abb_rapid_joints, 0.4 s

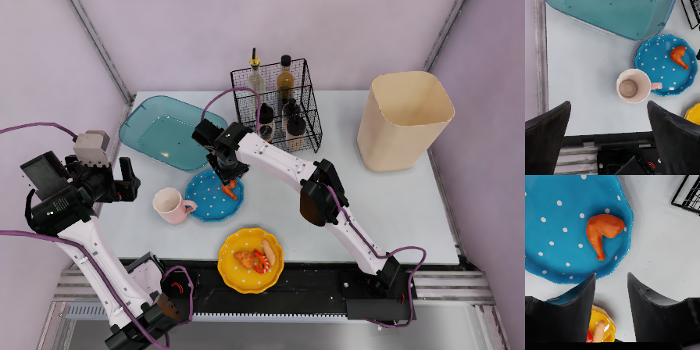R joints 56 138 135 -69 9 18, 298 106 104, 31 18 -93, 57 -82 3, 35. L joints 38 47 72 -70 33 28, 186 354 290, 81 -7 -58, -8 -100 1, 86. Camera -198 -23 943, 52 4 -86, 1 -100 -4
T_ROB_R: MoveAbsJ [55.9,138.2,135.1,-68.8,9.2,18.1], vmax, fine, tool0;
T_ROB_R: g_MoveTo 35.0;
T_ROB_L: MoveAbsJ [37.9,47.1,71.8,-70.2,32.7,27.6], vmax, fine, tool0;
T_ROB_L: g_MoveTo 85.6;

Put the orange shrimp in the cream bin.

T_ROB_R: MoveAbsJ [57.3,141.9,138.8,-68.5,6.6,16.1], vmax, fine, tool0;
T_ROB_R: g_MoveTo 34.5;
